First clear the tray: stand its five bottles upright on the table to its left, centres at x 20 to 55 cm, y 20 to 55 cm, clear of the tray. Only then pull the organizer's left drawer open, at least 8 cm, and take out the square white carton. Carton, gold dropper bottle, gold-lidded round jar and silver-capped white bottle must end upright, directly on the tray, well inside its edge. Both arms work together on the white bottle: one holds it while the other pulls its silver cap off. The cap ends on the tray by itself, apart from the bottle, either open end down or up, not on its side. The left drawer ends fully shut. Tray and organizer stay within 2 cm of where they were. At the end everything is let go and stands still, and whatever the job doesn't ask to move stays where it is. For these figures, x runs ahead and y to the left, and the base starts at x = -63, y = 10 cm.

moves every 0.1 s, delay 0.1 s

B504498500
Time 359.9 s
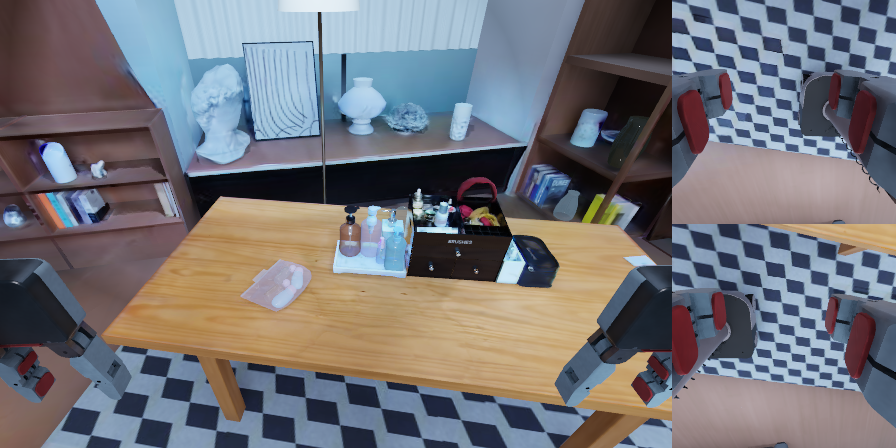C535 R610629314501600498600499495105e630576291 L397626317501600500600499498105e375573295 E500536

L499499502 B509497497
L499499502 B514495495
B517494495
B518493494
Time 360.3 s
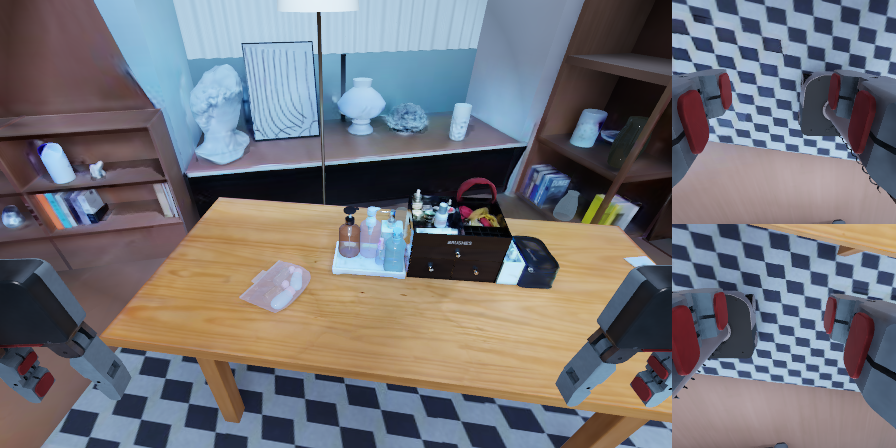C536 R610630313501600498600499496105e629576290 L397626313501600500600499500106e375574290 E500536

B518493493
B518493493
B518493493
B518493493
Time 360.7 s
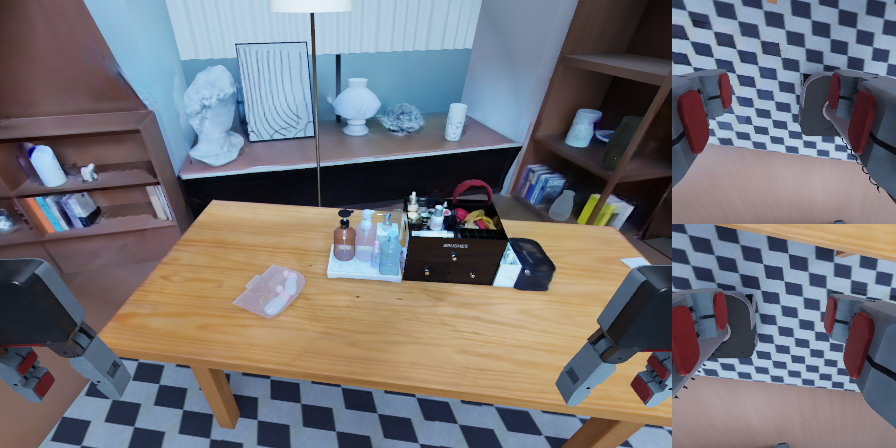C536 R607634314501600498600499495105e627580290 L395630317501600500600499498106e372578295 E500536

B518493493
B518493493
B518494494
B518494493
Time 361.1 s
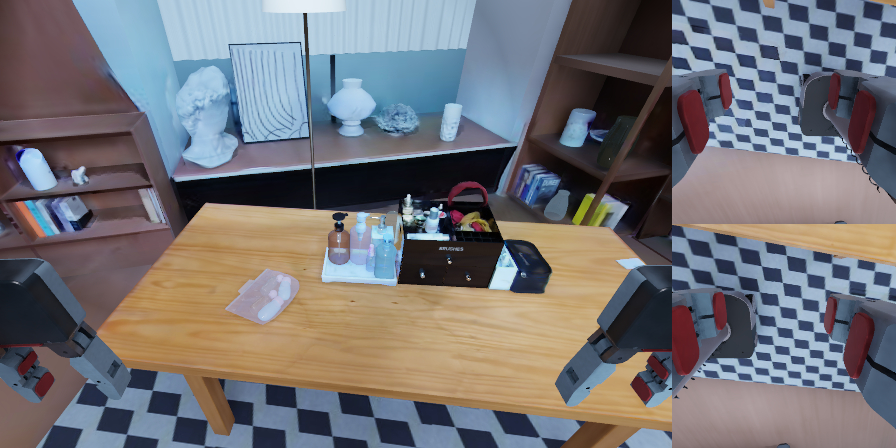C536 R606632316501600498600499495105e625579293 L393628318501600500600499499106e371576295 E500536

B518494493
B518493493
B518493493
B518493494
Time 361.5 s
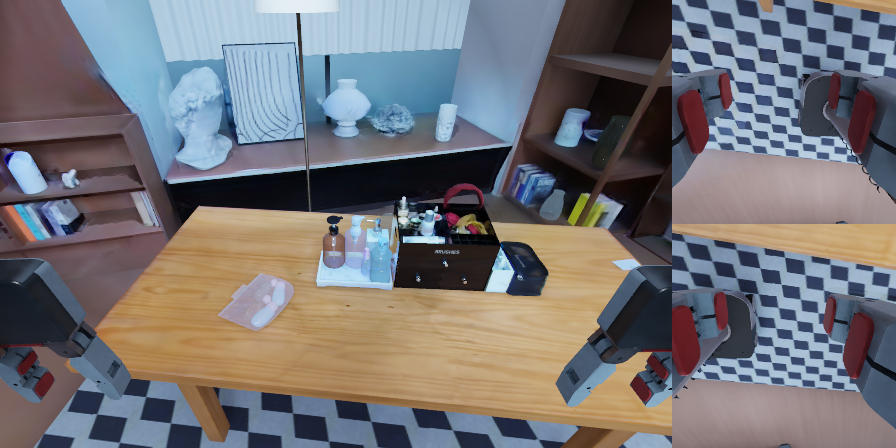C536 R608634315501600498600499495105e627580292 L395630319501600500600499498106e373578296 E500536

B518493493
B518493493
B518493493
B518493493
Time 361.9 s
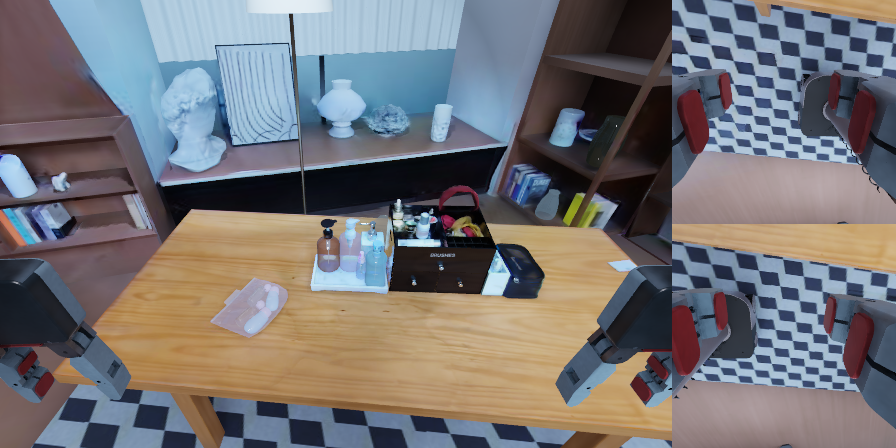C537 R606634313501600498600499493105e624580289 L393630320501600500600499496106e370578298 E500536

B518493493
B518494493
B518494494
B517494494
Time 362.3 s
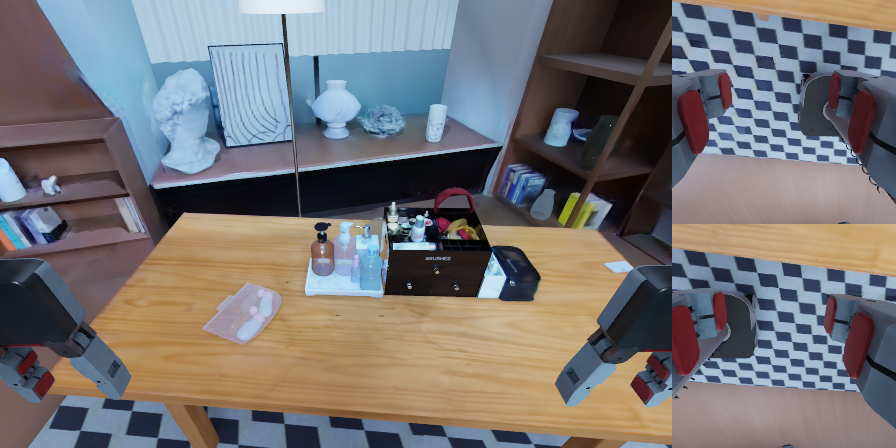C535 R610631314501600498600499495105e629577291 L397627317501600500600499499106e375574294 E500536

B517493493
B518493493
B518493493
B518493493
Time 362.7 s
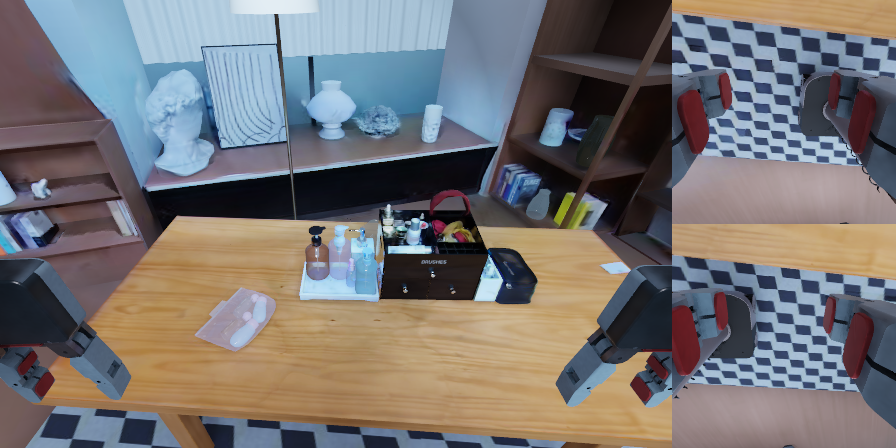C536 R607633314501600498600499496104e627579291 L394629315501600500600499499106e372577293 E500536

B518493493
B518493493
B518494493
B518494493
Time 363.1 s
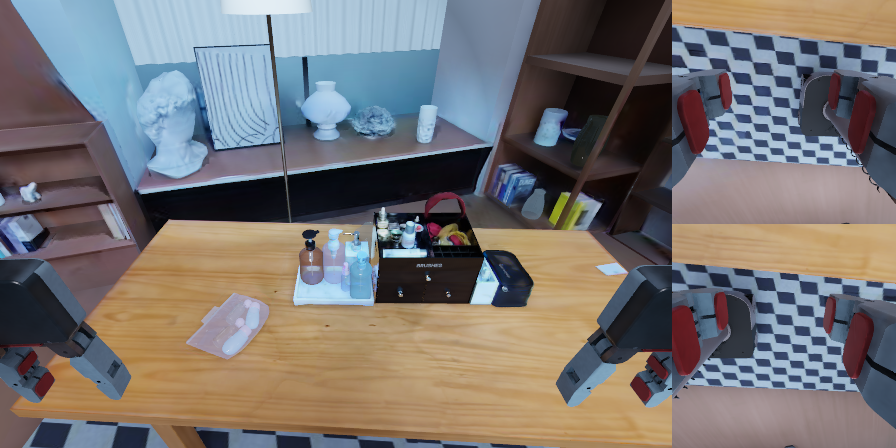C536 R610633315501600498600499494105e629579291 L397629320501600500600499498106e374576297 E500536

B518494493
B518493494
B518493493
B518493493
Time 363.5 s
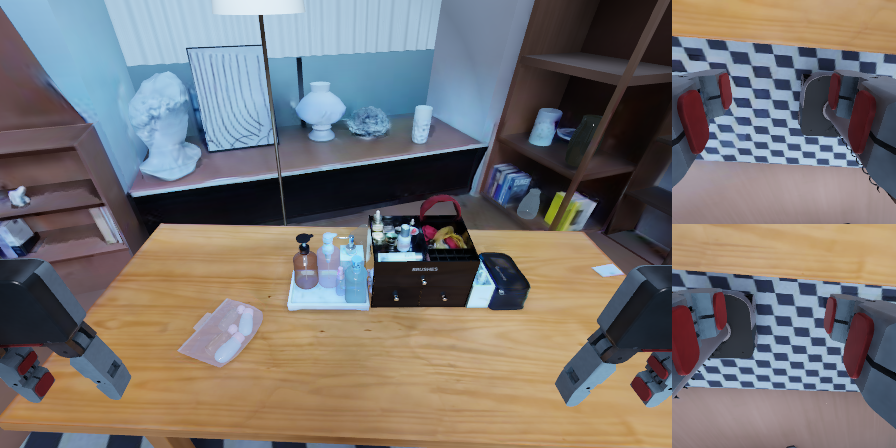C535 R612631321501600498600499497105e632577297 L399627319501600500600499501106e377575296 E500536

B518493493
B518493493
B518493494
B518494493
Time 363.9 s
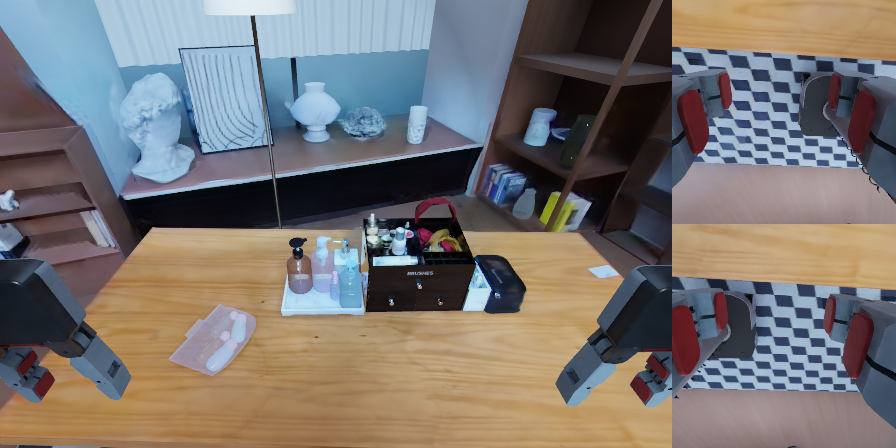C535 R607629318501600498600499496104e626575295 L394625319501600500600499500106e372572296 E500536

B518494493
B518494493
B518493493
B518493493
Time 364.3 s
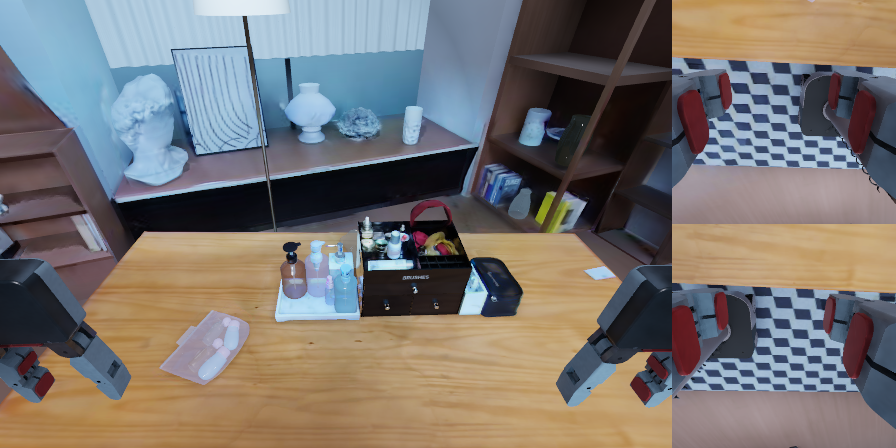C536 R606633317501600498600499496105e625579294 L393629317501600500600499500106e371577294 E500536

B518493494
B518493494
B518493493
B518494493
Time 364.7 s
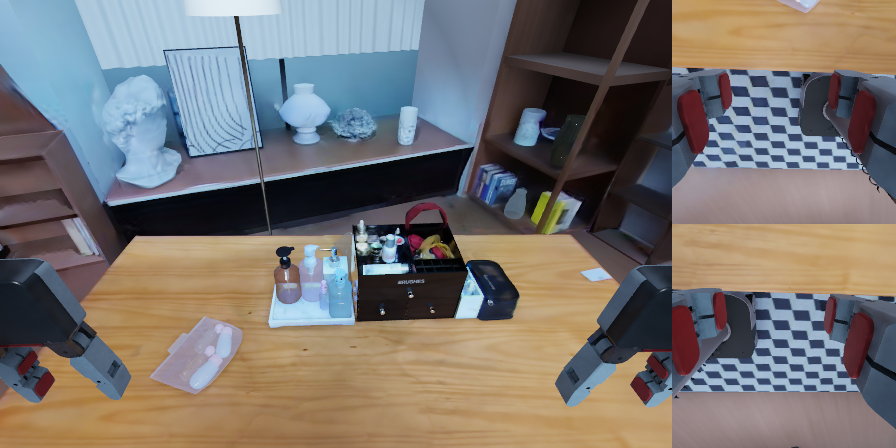C536 R608632315501600498600499495105e628578292 L396628318501600500600499499106e373575295 E500536

B518494493
B518494493
B518493493
B518493493
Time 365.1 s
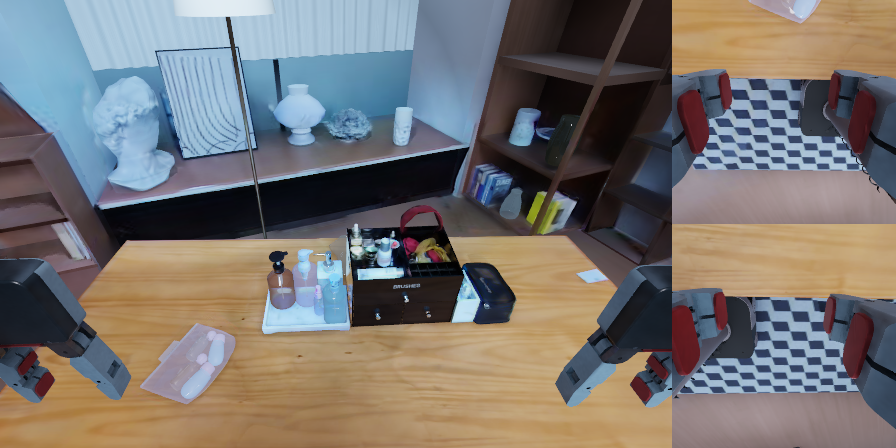C536 R611632316501600498600499496104e630578293 L398628316501600500600499500106e376575293 E500536

B518493493
B518493493
B518493494
B518494494
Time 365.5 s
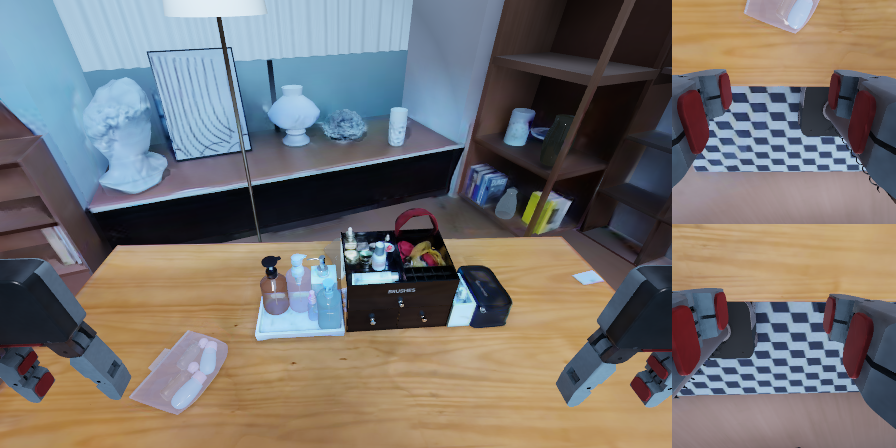C536 R608633316501600498600499495105e627579293 L395629317501600500600499499106e373576295 E500536

B518494493
B518494493
B518493493
B518493493
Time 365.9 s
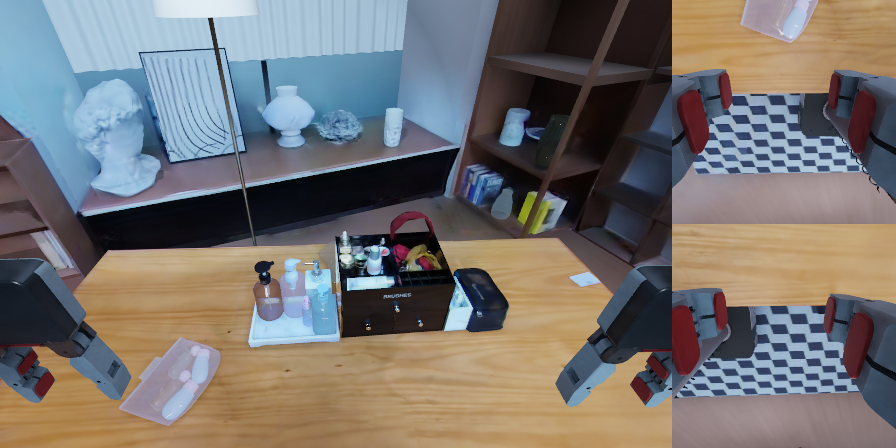C536 R606630317501600498600499495105e625576293 L393626320501600500600499499106e371574297 E500536

B518493493
B518493493
B517494493
B518494493
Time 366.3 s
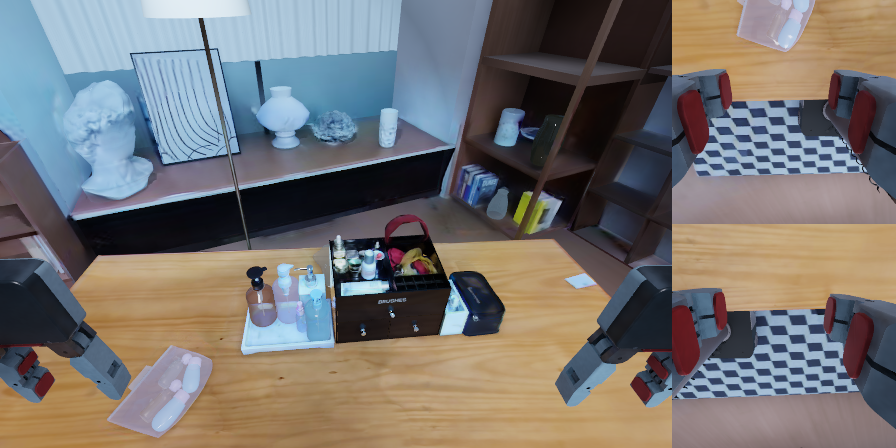C535 R609631318501600498600499496105e629577295 L396627318501600500600499500106e374574295 E500536

B518494493
B518493494
B518493494
B518493493
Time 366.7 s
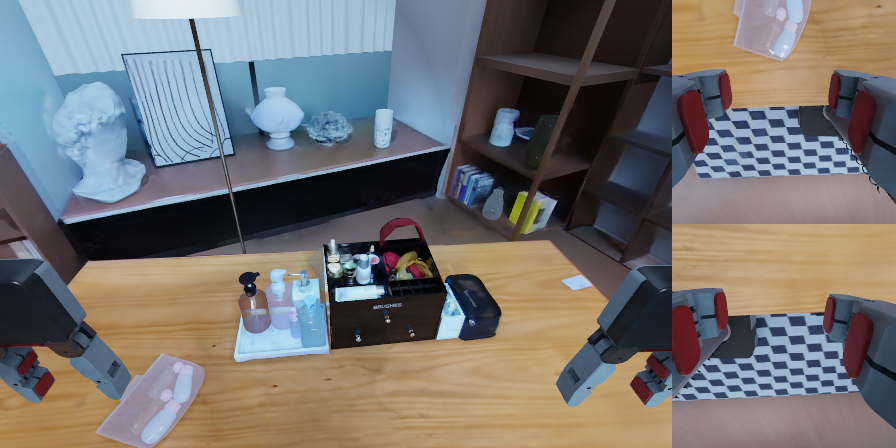C535 R611635314501600498600499495104e630581291 L398631316501600500600499499106e376578293 E500536

B518493493
B518494493
B518494493
B518494493
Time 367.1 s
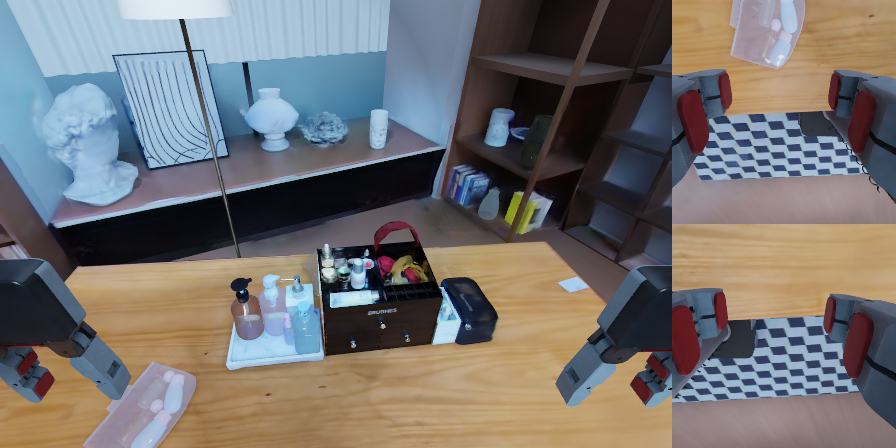C536 R609630316501600498600499495105e628576293 L396626319501600500600499499106e374574297 E500536

B518493493
B518493493
B518493493
B518493493
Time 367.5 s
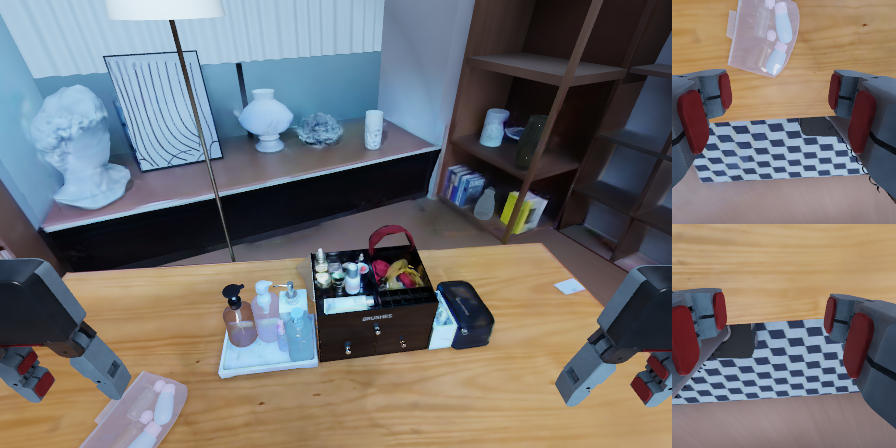C535 R610633317501600498600499496105e629579294 L397629318501600500600499500106e375576295 E500536

B518494494
B518494493
B518494493
B518493493
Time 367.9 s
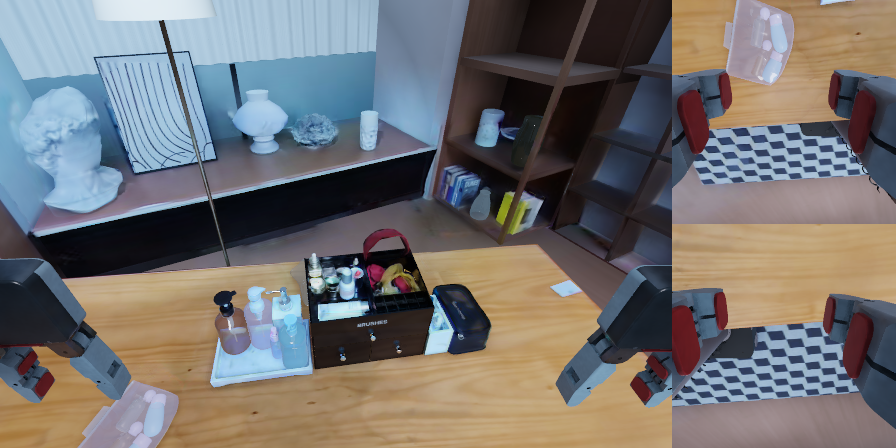C536 R608632319501600498600499494104e628578295 L395628323501600500600499498106e373575300 E500536

B518493493
B518493494
B518494493
B518494493
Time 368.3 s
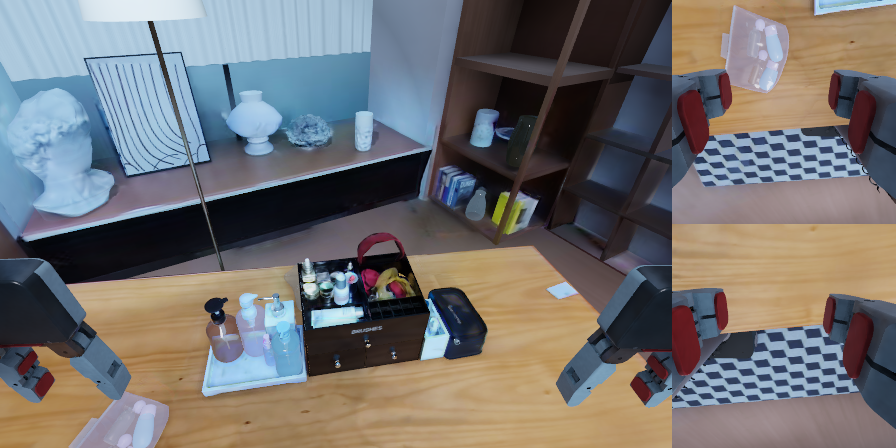C535 R608632314501600498600499493105e627578290 L395628320501600500600499497106e373576298 E500536

B518494493
B518493493
B518493493
B518493494
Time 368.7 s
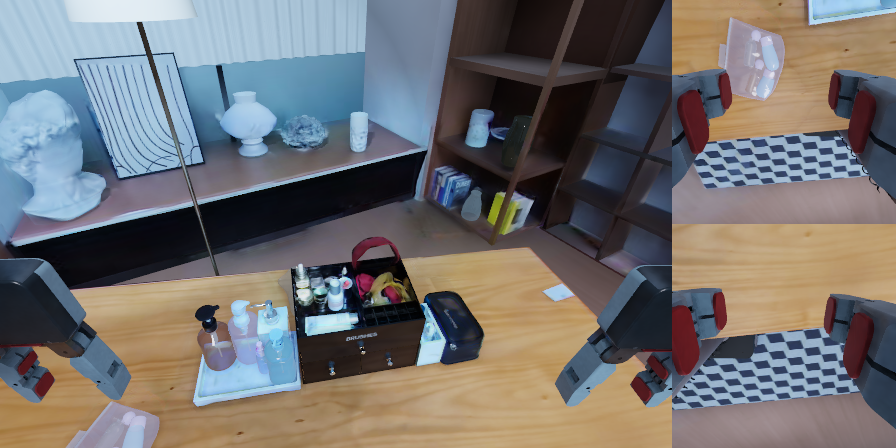C536 R609632314501600498600499495105e628578291 L396628317501600500600499498106e374575295 E500536

B513495495
B508497497
hold
hold
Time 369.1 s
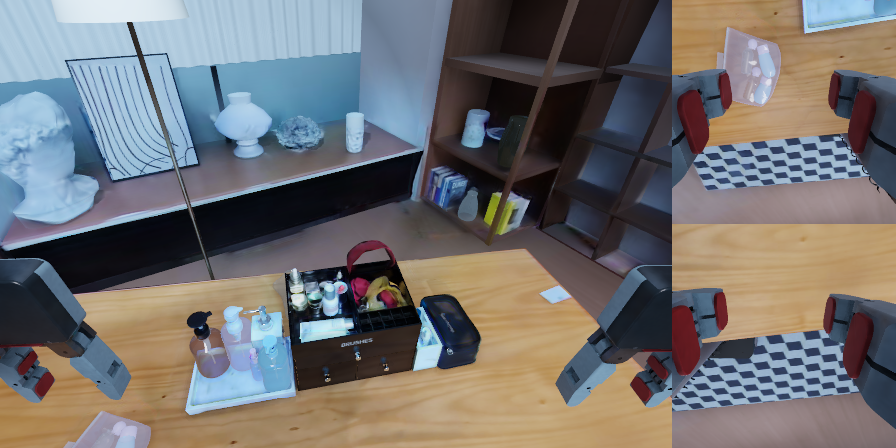C536 R613628315501600498600499496104e632575291 L400625314501600500600499500106e378572291 E500536

hold
hold
E633580
E633580
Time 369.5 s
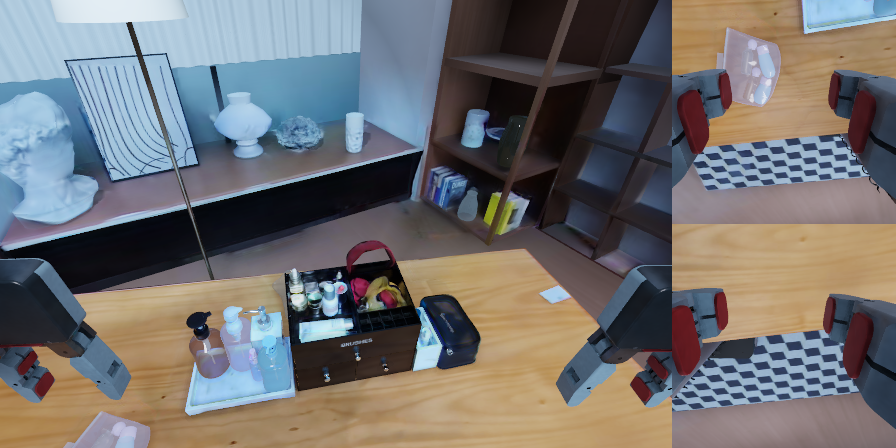C536 R613628314501600498600499496105e632575291 L400625314501600500600499500106e378572291 E503538

E587534
E523505
hold
hold
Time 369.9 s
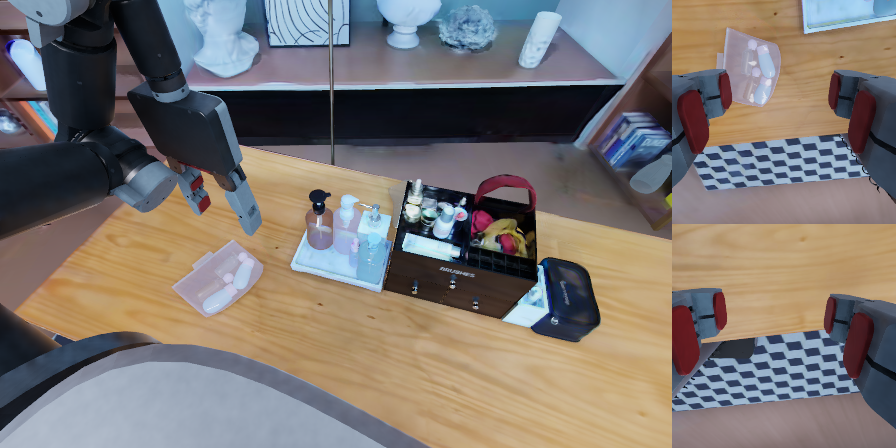C552 R635626258500600498588499452105e642572228 L444622353501600500589499455106e414569342 E527552

hold
hold
hold
hold
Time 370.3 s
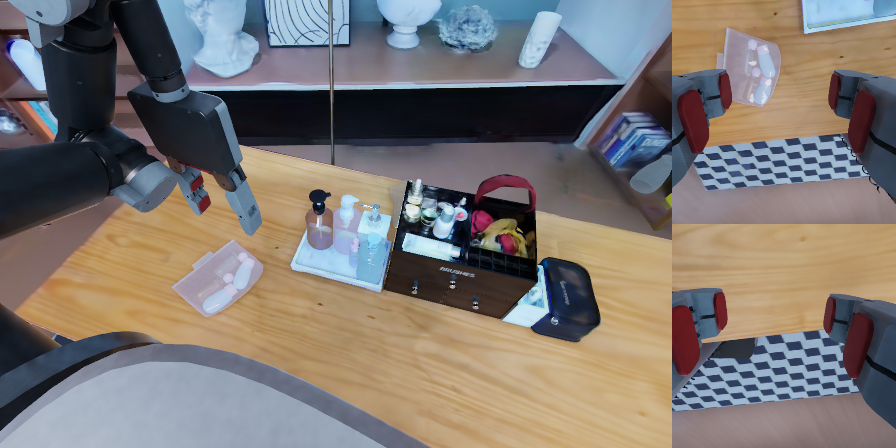C552 R635626258500600498588499452105e642572228 L444622353501600500589499455106e414569342 E527552

hold
hold
hold
hold
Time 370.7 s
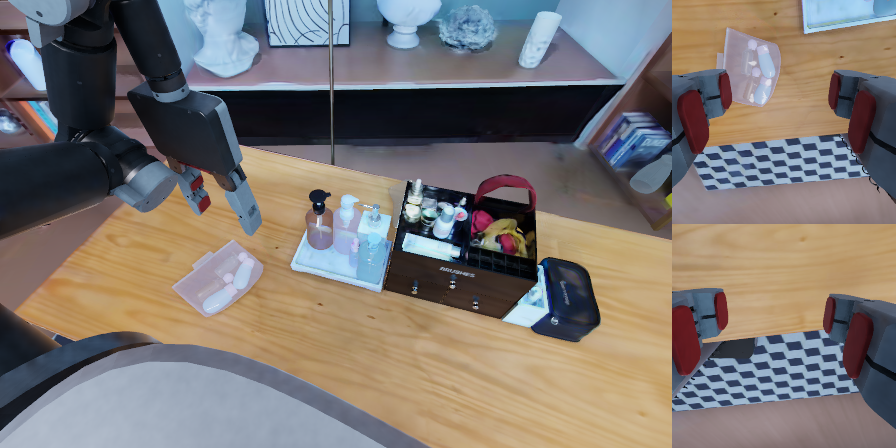C552 R635626258500600498588499452105e642572228 L444622353501600500589499455106e414569342 E527552

hold
hold
hold
hold
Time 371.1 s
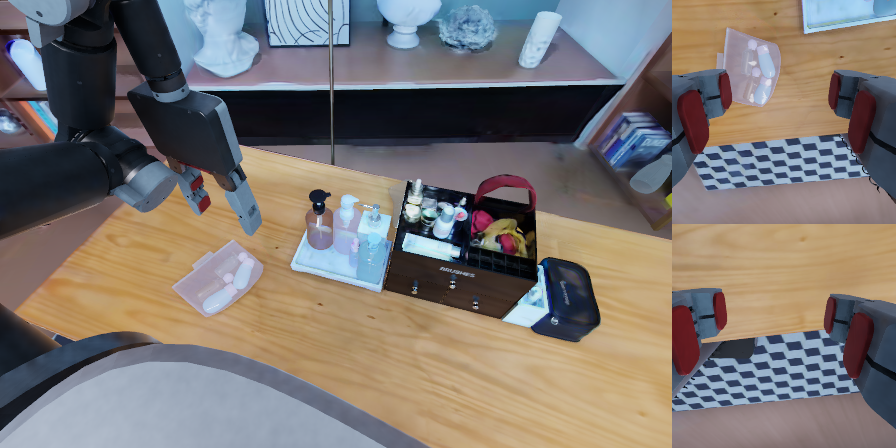C552 R635626258500600498588499452106e642572228 L444622353501600500589499455106e414569342 E527552

hold
hold
hold
hold
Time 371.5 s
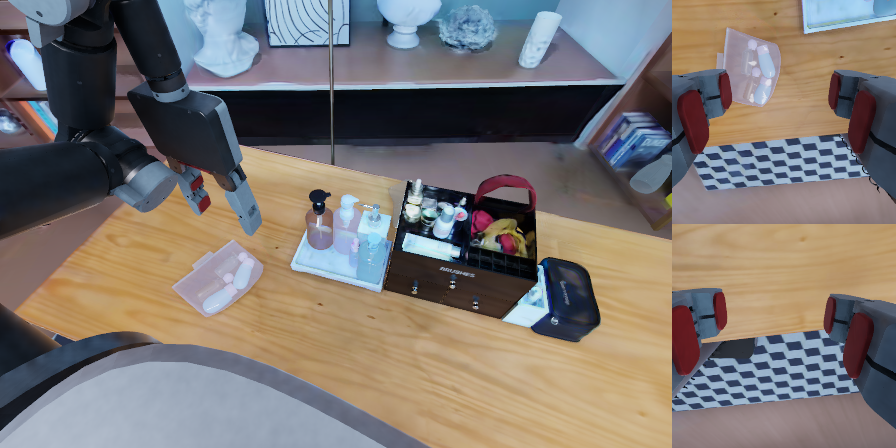C552 R635626258500600498588499452105e642572228 L444622353501600500589499455106e414569342 E527552

hold
hold
hold
hold
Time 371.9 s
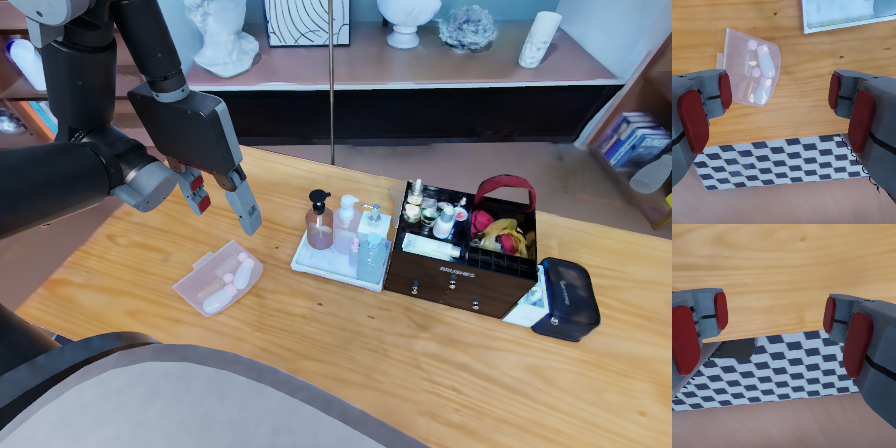C552 R635626258500600498588499452105e642572228 L444622353501600500589499455106e414569342 E527552

hold
hold
hold
hold
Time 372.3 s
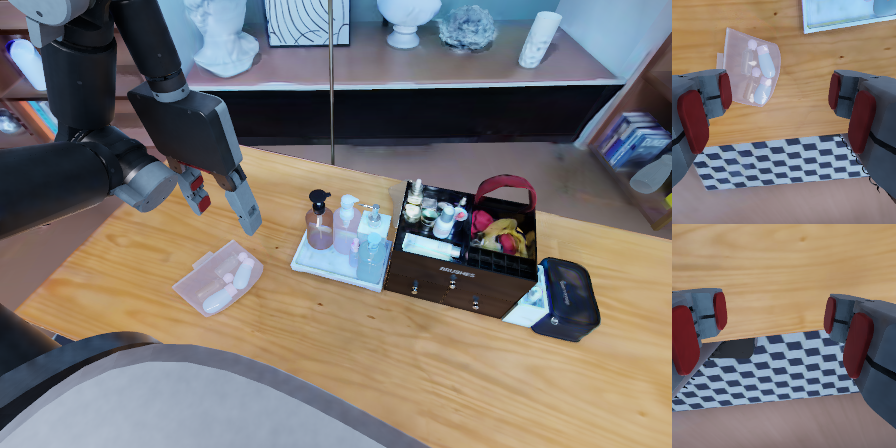C552 R635626258500600498588499452106e642572228 L444622353501600500589499455106e414569342 E527552

hold
hold
hold
hold
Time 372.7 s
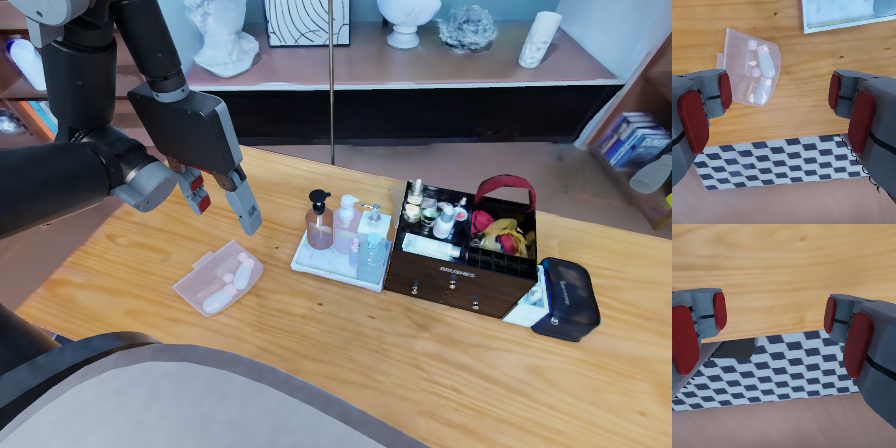C552 R635626258500600498588499452105e642572228 L444622353501600500589499455106e414569342 E527552

hold
hold
hold
hold
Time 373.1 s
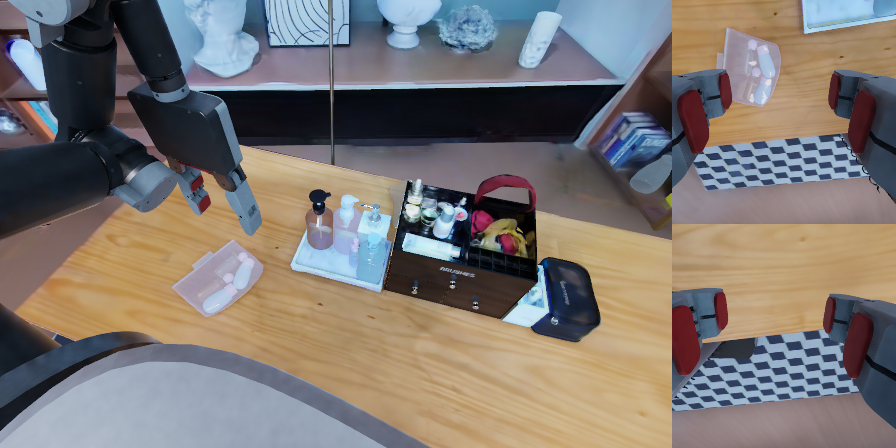C552 R635626258500600498588499452104e642572228 L444622353501600500589499455106e414569342 E527552

hold
hold
hold
hold
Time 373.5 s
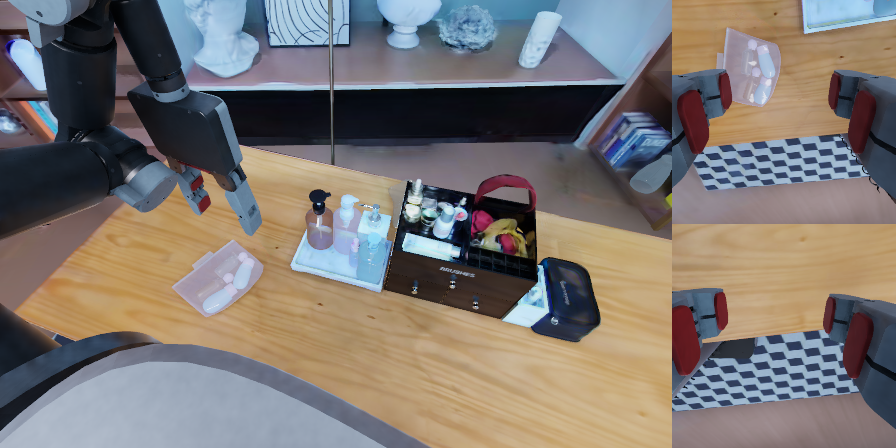C552 R635626258500600498588499452105e642572228 L444622353501600500589499455106e414569342 E527552

hold
hold
hold
hold
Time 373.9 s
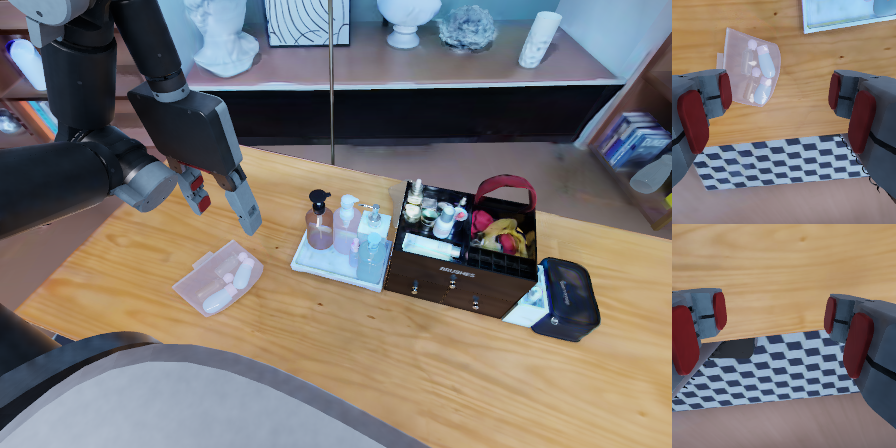C552 R635626258500600498588499452105e642572228 L444622353501600500589499455106e414569342 E527552

hold
hold
hold
hold
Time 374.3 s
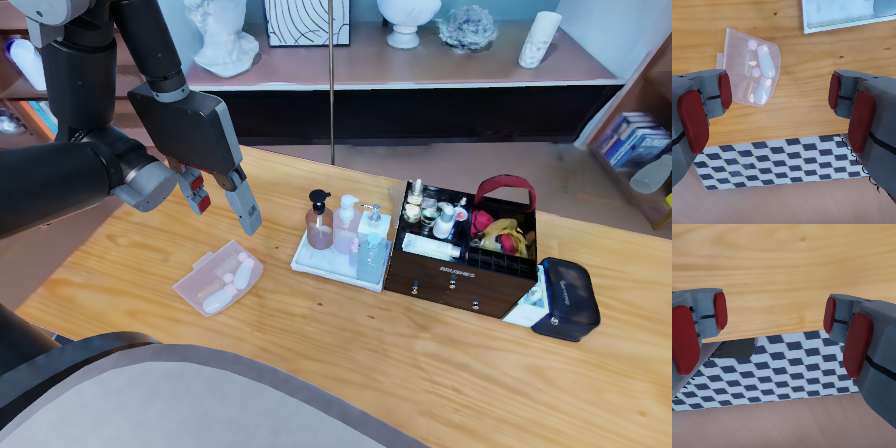C552 R635626258500600498588499452104e642572228 L444622353501600500589499455106e414569342 E527552

hold
hold
hold
hold
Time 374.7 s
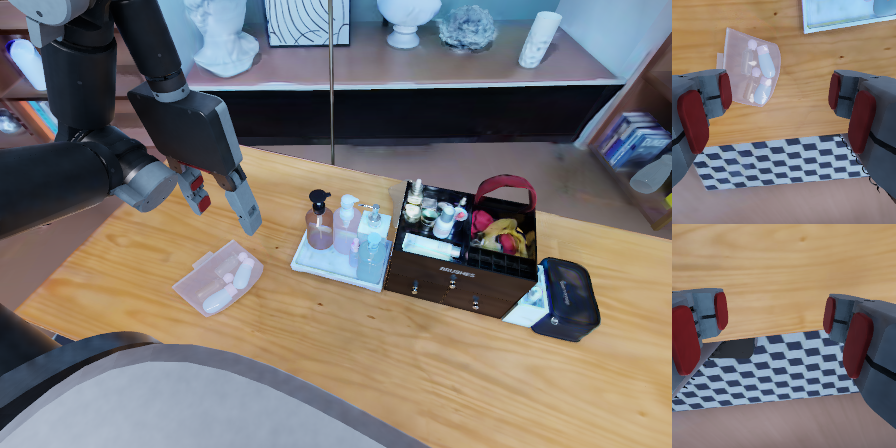C552 R635626258500600498588499452105e642572228 L444622353501600500589499455106e414569342 E527552

hold
hold
hold
hold
